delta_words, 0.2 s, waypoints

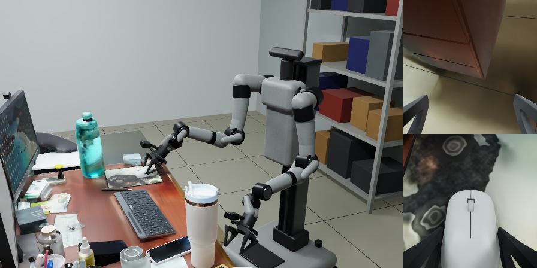R -252 802 1718, -65 71 -28, -39 0 92, 57. L 124 931 1304, -49 67 -55, -60 20 77, 89. Base. Camera 828, 0 34 94, 100 0 0

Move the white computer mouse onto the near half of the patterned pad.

R tipaway 0 open 33 B500500500
